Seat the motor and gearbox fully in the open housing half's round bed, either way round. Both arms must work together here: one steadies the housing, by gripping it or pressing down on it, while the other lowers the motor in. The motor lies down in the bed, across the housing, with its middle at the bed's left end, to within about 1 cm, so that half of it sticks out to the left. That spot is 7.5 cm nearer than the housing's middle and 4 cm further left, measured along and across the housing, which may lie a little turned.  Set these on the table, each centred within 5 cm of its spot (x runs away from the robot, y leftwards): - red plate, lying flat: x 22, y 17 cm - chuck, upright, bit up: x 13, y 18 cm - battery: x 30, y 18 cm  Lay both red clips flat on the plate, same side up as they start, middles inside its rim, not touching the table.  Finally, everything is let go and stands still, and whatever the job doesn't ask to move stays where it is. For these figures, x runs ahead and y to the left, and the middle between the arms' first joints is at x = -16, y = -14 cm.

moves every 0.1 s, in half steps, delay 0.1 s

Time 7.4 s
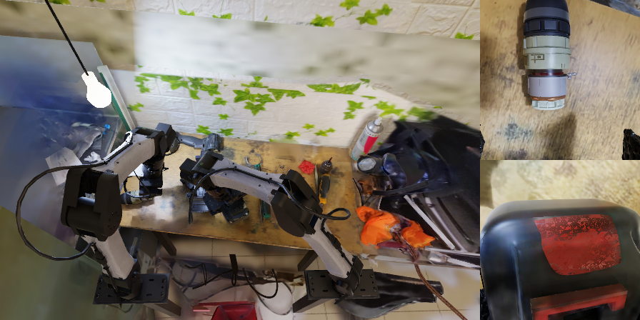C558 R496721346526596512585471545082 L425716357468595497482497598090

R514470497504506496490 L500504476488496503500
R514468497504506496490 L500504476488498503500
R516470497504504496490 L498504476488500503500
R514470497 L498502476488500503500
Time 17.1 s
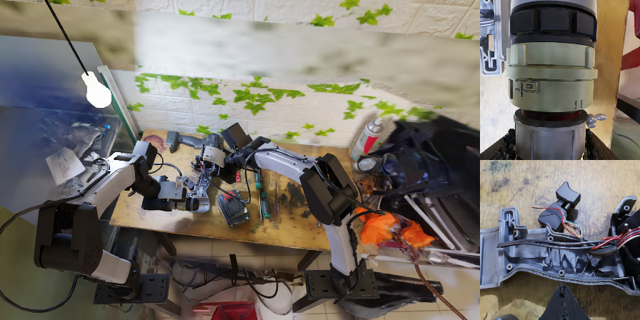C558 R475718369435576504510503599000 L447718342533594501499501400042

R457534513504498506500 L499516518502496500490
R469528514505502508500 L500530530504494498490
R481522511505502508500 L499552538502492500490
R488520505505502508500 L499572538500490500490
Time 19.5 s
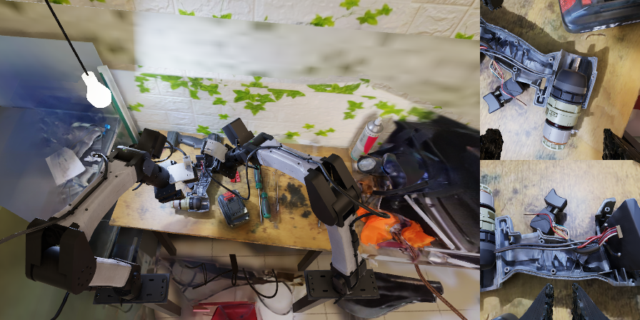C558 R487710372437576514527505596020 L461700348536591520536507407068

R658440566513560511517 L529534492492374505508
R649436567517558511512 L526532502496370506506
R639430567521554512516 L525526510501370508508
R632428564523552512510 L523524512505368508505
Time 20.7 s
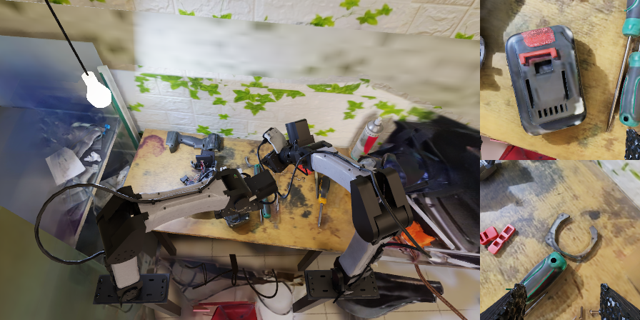C558 R526710384450575543569505572049 L503710338494594533595495532093

R509442515516502505500 L471536512514464523500
R505458512512502505500 L461522517514480523500
R503478510506500502500 L458516519512488525500
R500492506 L460516519512494525500
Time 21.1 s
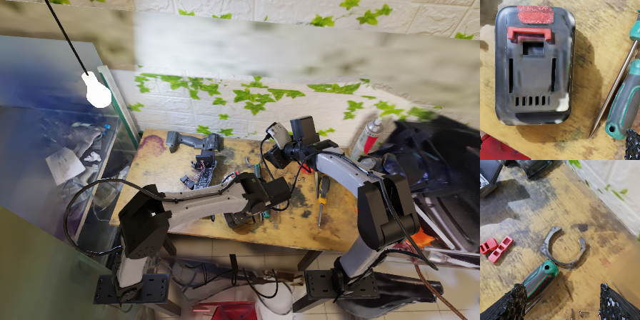C558 R527704385449572548570502571049 L504712337490594532589494545093

R498494504 L460516519512496527500
R498494504 L460520519512498527500
R498496504 L465516517510498525500
R498498504 L473510516509500517500
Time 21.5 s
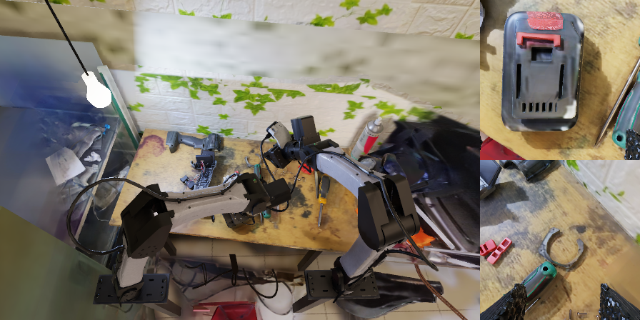C558 R527703386449571549570502571049 L502714338484593533589499546093

L481502513507500511500
L487498511506500506500
R500504500 L489500507
R500504498 L494502504
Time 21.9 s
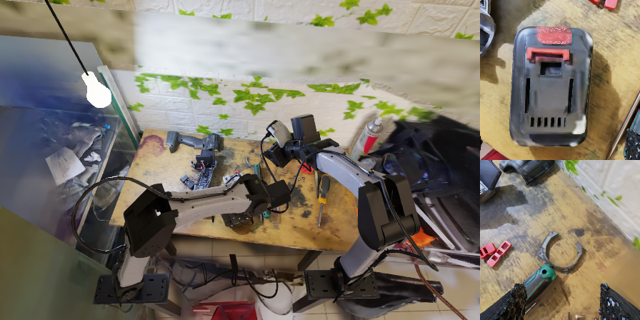C558 R527702386449571549570501571049 L500714339480591537589501546093

R500506498
R500506498 L500504498
R500506498 L500504498
R500506498 L500504498
R500506498 L500504498
R500506498 L500504498
R500506498
R500506498
R500506498
R500504498 L496516502500504500500
R500504498 L491530507500506500500
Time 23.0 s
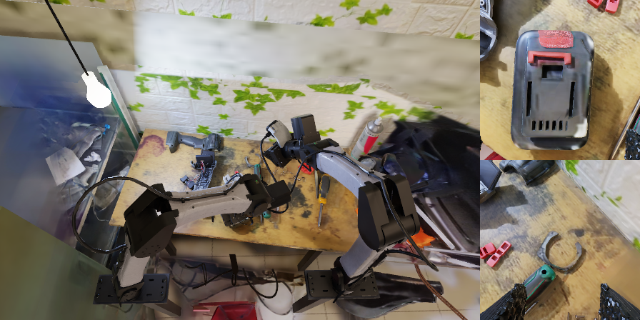C558 R527702386449571549570501571049 L499714340479591537589502546093

R500504498 L489548515500508498500
R500504498 L496552528502510494500
R500504498 L503548538505506490500
R500504498 L509544541505504488500
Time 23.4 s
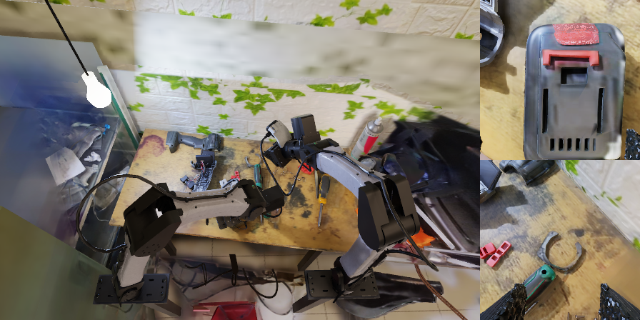C558 R527702386449571549570501571049 L495723340476591535590507543093

R500500500 L500500500500500500500
L500500500
L494496496
L494496498
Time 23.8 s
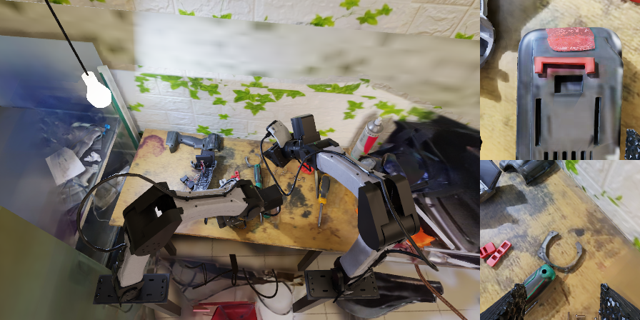C558 R527702386449571549570501571049 L495723341478590536590506542093

L494498496
L500492498498500500500
L504488502500500498500
L508484505500500496500
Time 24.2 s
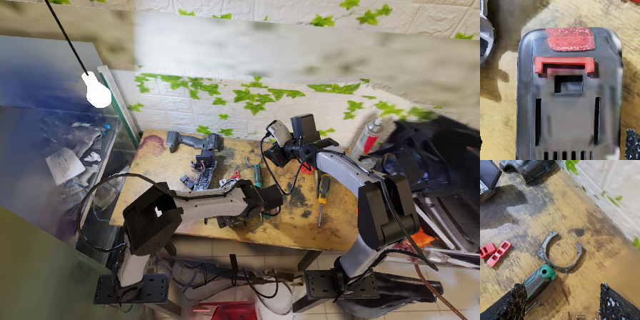C558 R527702386449571549570501571049 L495723341478590536590506542093

L514480505500500494500
L514480507500500494500
L514480505500500494500
L514484505500500494500
L514484505500500494500
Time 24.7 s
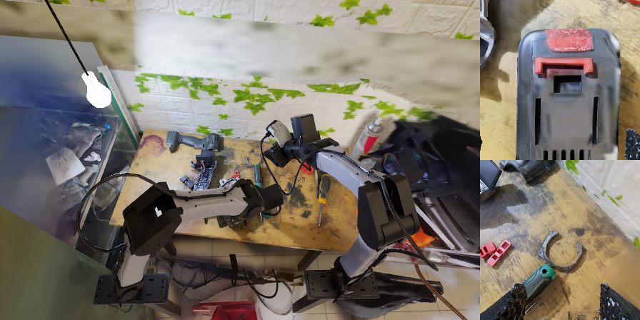C558 R527702386449571548570501571049 L495723341477590536590506542093

L514484505500500494500
L514484505500500494500
L512488505
L506494502
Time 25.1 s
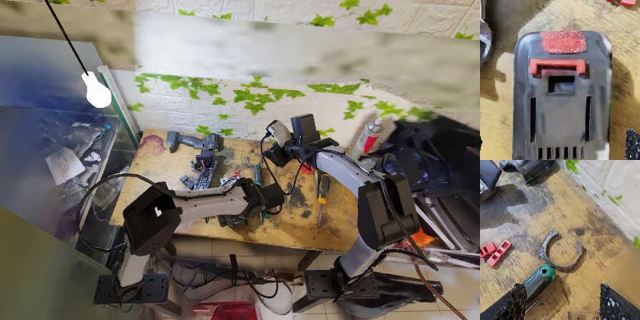C558 R527702386449571548570501571049 L497721341479591537591504542093

hold
hold
hold
hold
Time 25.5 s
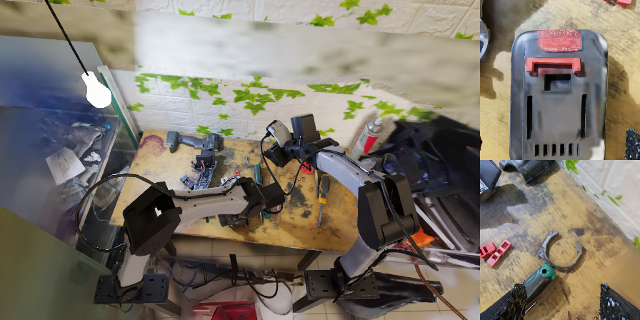C558 R527702386449571548570501571049 L497721341479591536591504542093

L501504508502502498500
L503512512502502496500
L503522518502502494500
L502532520502502494500
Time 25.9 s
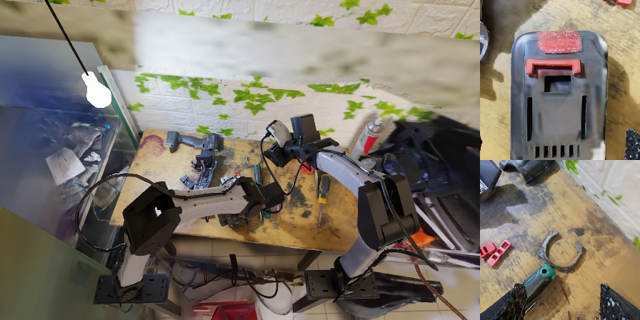C558 R527702386449571548570501571049 L497721342480591536591503542093

L501542520
L497548516
L497552514
L495552512
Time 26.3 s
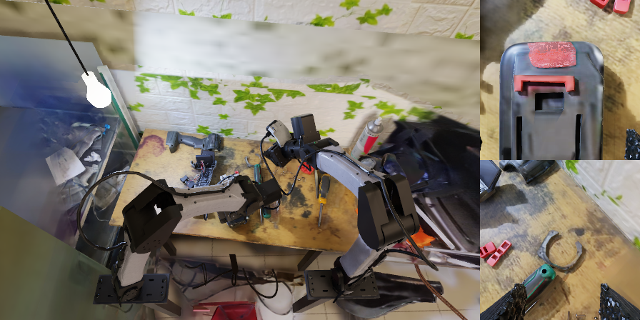C558 R527702386449571548570501571049 L497724345481591537591502541093

L493548512
L493546512
L495538508
L500530504
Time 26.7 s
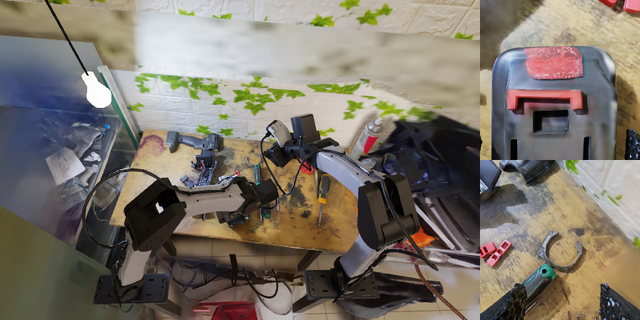C558 R527702386449571548570501571049 L495729346481591537591502541093

L500524502
L500522500
L498524500502500500472
L498524500502500500472
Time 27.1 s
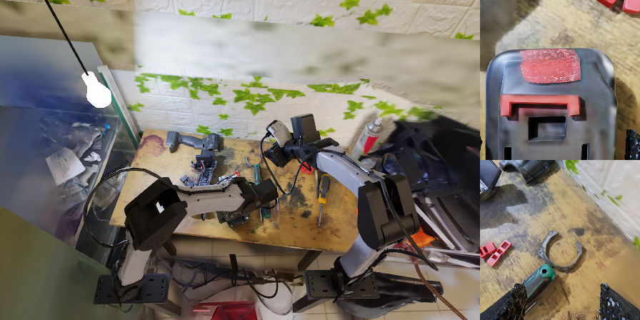C558 R527702386449571548570501571049 L496729347482591537591501541080

L496520500500500500485
L494520498500500502486
L494506498500500502486
L494490498500500502486
L496446498
L496402498
L494356500
L497316508506500496490
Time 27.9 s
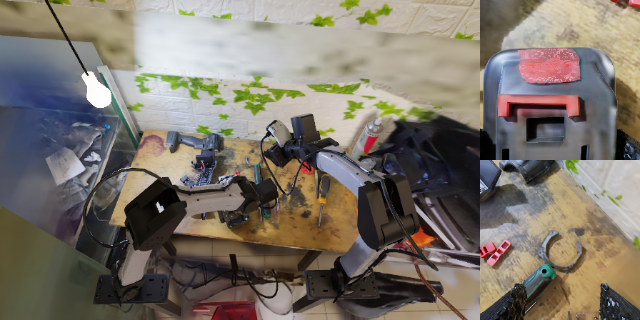C558 R527702386449571548570501571049 L495727345480592534591505541080

R504502498502508500500 L468314530510504495490
R508504499502516500500 L431326543510508495490
R518508495502536500500 L381368567510514499490
R529512490504558502500 L359402584510520501490
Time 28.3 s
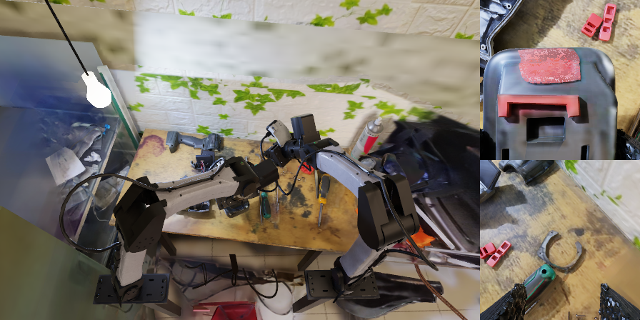C558 R528703386450571549572502570049 L493708350483593534592502539080

R539508487506578502500 L355432591510526501490
R543490491514592503500 L365450594512532499490
R550480502518602503500 L382454600514536495490
R560482502520608503500 L394450608519540489490
